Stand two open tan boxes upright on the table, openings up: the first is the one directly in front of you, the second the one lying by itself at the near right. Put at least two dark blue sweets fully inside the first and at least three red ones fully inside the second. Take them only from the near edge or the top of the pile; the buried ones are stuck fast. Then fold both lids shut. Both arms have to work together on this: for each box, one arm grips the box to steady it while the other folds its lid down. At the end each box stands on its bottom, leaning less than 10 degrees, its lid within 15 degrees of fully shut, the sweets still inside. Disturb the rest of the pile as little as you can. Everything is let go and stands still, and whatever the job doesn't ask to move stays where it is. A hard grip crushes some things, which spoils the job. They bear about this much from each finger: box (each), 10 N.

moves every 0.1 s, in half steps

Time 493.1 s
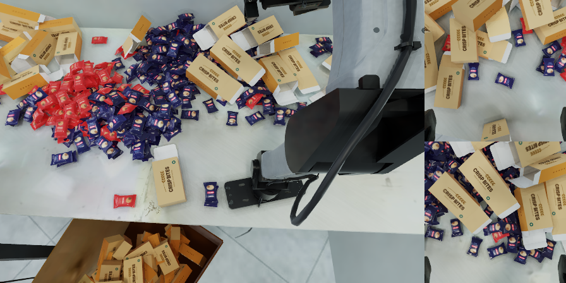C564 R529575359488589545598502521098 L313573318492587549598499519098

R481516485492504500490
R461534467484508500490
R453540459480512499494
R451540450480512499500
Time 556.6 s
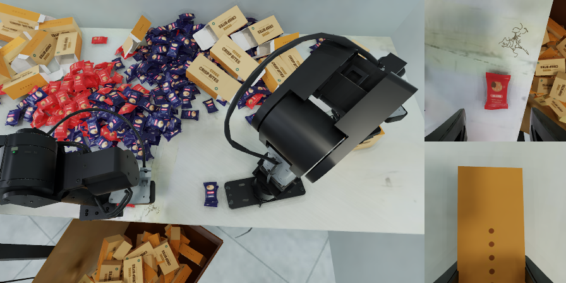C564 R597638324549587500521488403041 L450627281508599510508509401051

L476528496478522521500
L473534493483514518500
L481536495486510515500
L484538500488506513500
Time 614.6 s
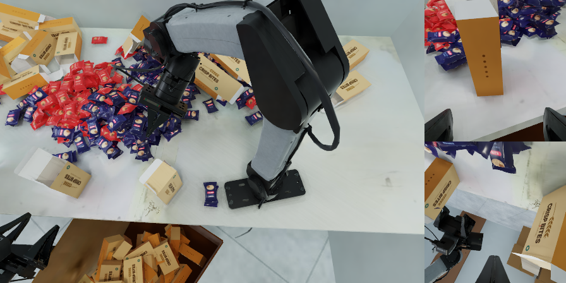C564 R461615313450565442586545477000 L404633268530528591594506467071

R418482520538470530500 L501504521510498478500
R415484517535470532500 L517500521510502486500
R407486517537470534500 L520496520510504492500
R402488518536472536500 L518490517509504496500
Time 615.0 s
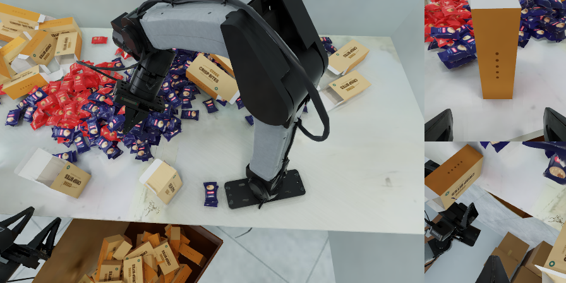C564 R449612312450565442580560498000 L403636272530526592595501469071

R398490517536472538500 L517486513509504496500
R394492518537472539500 L511486513511502497500
R420496521529482530500 L508488510513502499500
R418496522531484531500 L509486506513502499500
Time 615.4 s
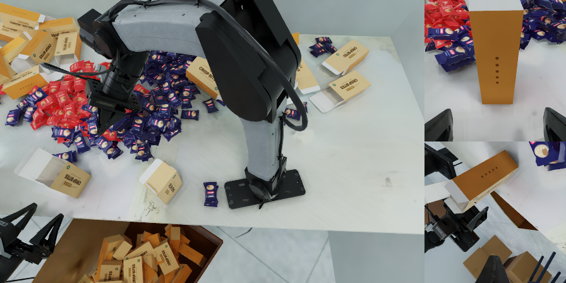C564 R437610311449564443570570515000 L404636274530526592595501469071

R413496523533484533500 L510484503511502497500
R424496522530486528500 L508484502511502497500
R414498519533484533500 L506484502511500497500
R410496522535484534500 L504484501511500497500
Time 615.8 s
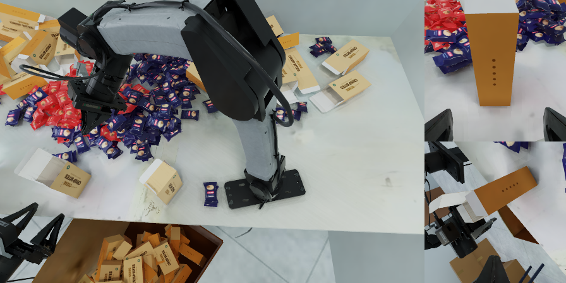C564 R428609311447563444560575528000 L404636274531525592595501468071

R392494519539482539500 L504486501509500498500
R384492517542480544500 L504490499506500500500
R386492510542480544500 L504496499
R386490508542480544500
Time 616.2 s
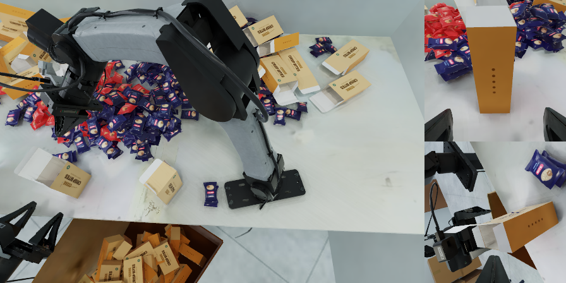C564 R414609309443562446543578545000 L405634274531521593595501468071

R388488500542482544500
R398486496539484541500 L498504499
R412486498534488536500 L499504498
R423486501527490530500
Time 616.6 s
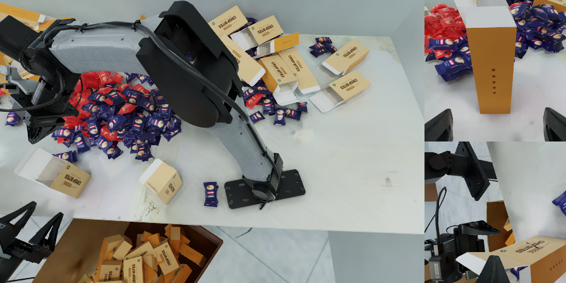C564 R403608305440561448527576559000 L405634274531521593595501469071

R433488503524494527500
R442492501519496522500
R450494501518498519500
R451492504516498519500
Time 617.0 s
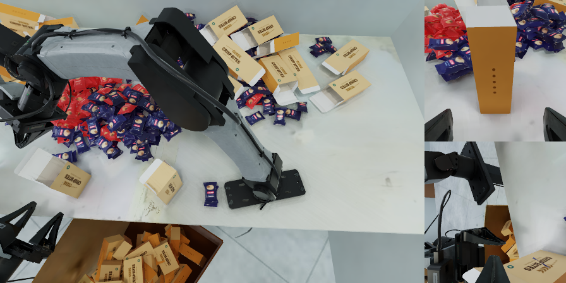C564 R398608302440561448520574564000 L405634274530521593595501469071

R455492507514500518500
R454490509514500518500
R455492507514500518500
R455492507514500518500
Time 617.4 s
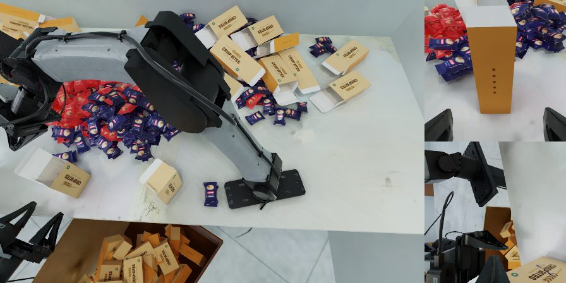C564 R396607300439560448517573566000 L405634275530521593595501469071

R461492508512500518500
R463494513511502515500
R466494518511502515500
R466492518509504515500
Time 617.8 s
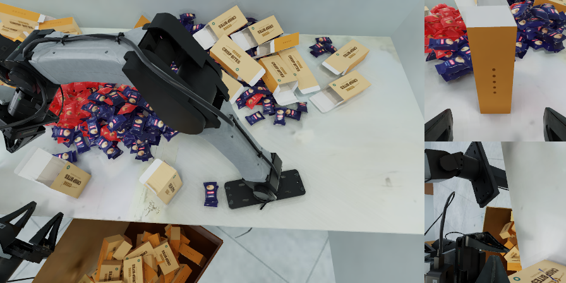C564 R395607299439560448515573567000 L405634275530521593595501469071

R469494517509504513500
R469494517509504513500
R473494516507504512500
R480494511506502510500
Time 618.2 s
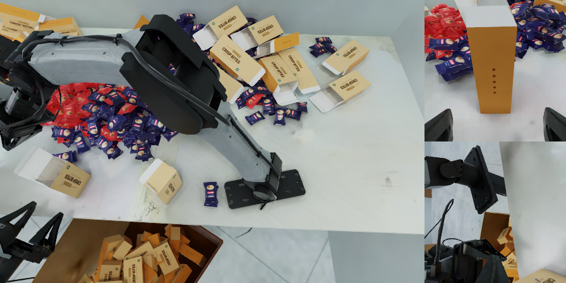C564 R392607301436559451513572568000 L405634275530521593595501469071

R488494507504502507500
R495496505
hold
hold
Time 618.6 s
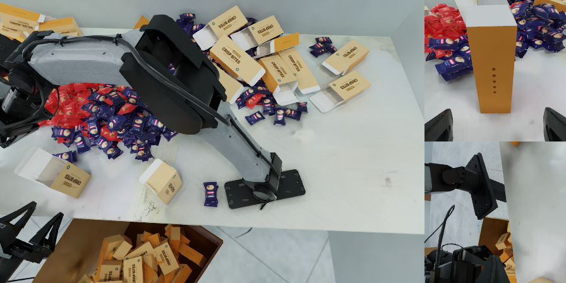C564 R391606302434558452512571570000 L405634274530521593595501469071

hold
R502502499
R502502499
R502502499
hold
R502502499
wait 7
L524494519500504494500
L546490537501508490500
L550484538499510487500
